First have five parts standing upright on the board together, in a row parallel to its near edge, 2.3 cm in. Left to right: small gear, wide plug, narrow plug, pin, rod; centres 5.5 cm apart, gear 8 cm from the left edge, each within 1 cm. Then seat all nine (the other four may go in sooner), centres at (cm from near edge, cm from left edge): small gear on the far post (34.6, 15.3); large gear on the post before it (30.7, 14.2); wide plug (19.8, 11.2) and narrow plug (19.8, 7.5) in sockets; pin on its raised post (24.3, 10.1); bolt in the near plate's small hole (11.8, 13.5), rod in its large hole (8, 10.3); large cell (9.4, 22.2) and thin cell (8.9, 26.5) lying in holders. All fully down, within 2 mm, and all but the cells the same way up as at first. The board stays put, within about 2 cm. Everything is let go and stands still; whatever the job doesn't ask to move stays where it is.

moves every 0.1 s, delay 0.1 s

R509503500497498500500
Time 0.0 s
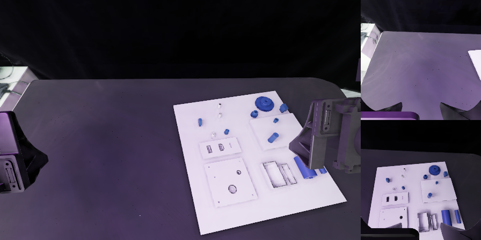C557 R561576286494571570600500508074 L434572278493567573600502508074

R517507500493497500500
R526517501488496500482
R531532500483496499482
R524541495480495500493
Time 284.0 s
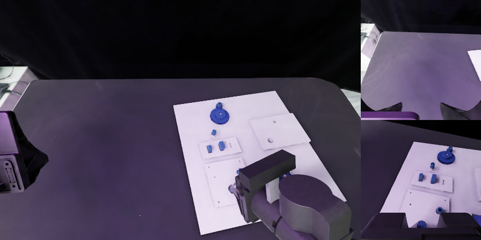C557 R534615276468563571591501540012 L434572278493567574600502508074

R500507498497500499490
R500506498
R500504498
R500504498
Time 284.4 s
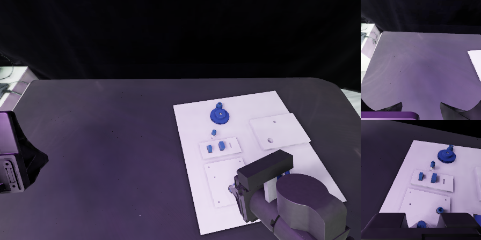C557 R534616276468563571592501540012 L434572278493567574600502508074

R501504498
R501504498
R500504498
R501504498
R501504498
R501504497
R501504497
R501504497
R501504497
R501504497
R500501498499500500490
R500497499
R500498499500500500517
R500498499500500500517
R500498499500500500517
R500498499
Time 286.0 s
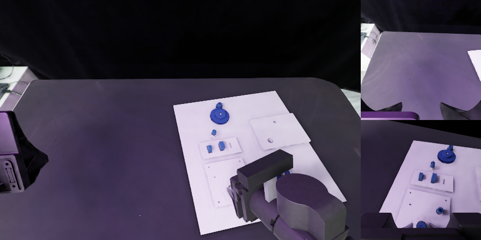C557 R534616276468563571592501540030 L434572278493567574600502508074

R500498499
R500498499
R500485500
R499472502502500501500
R498465503503500501500
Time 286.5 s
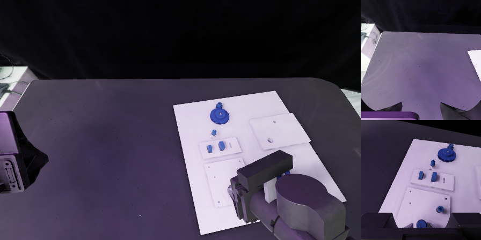C557 R534616275469565569592501540030 L434572278493567574600502508074

R497462506504500502500
R500465504502499501500
R504467501
R516461503499502499510
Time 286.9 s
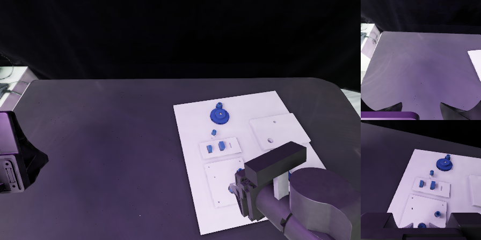C557 R533605276468562571591501540030 L434572278493567574600502508074

R528454506500505499510
R541454511497509498532
R545459511494511497526
R547461510493511497523
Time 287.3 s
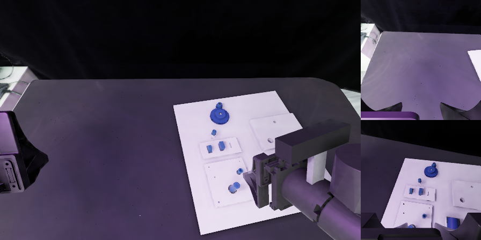C557 R544590281477562575596501529069 L434572278493567574600502508074

R547463509492511498506
R546467507492510498505
R543468506493509499500
R530480503494505499500
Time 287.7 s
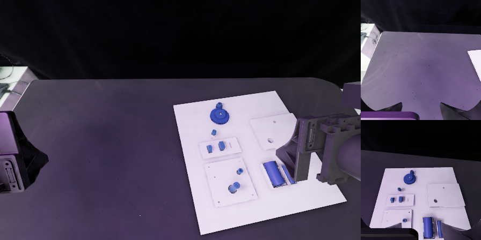C557 R559577287490565576599500513075 L434572278493567574600502508074

R520490500494502499500
R511498498495500500500
R509499499496500500500
R509496502
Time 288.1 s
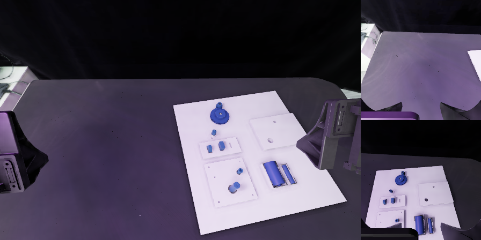C557 R564575286494568573600500508075 L434572278493567574600502508074

R506494504
R504493504
R502497505501499500500
R501499506501500500500
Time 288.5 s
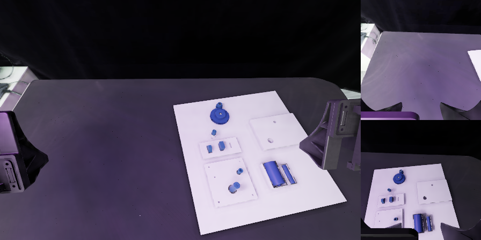C557 R565575286494569572600501507075 L434572278493567574600502508074

R501500507
R501500506
R501500506
R501499506
R502499506
R502499506
R502499506
R501499506
R501499506
R501499506
R501498506
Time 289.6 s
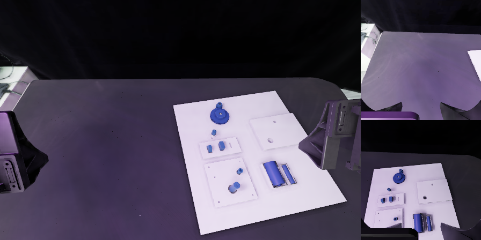C557 R565576286494570571600501507075 L434572278493567574600502508074

R501498506
R501498506
R501498506
R501498506
R501497505
R501497505
R501496504
R501497503
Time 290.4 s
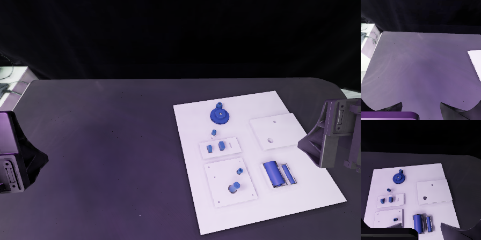C557 R565576287494569572600501507075 L434572278493567574600502508074

R501497503
R501497503
R501497503
R501497502
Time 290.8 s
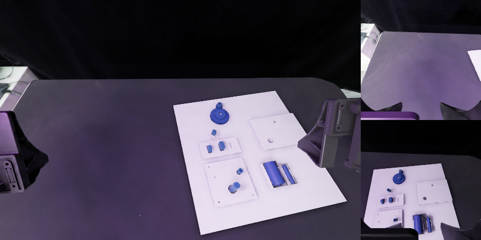C557 R565576287494569572600501507075 L434572278493567574600502508074

R501497502
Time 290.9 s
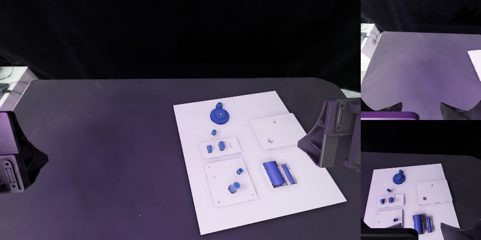C557 R565576287494569572600501507075 L434572278493567574600502508074

done
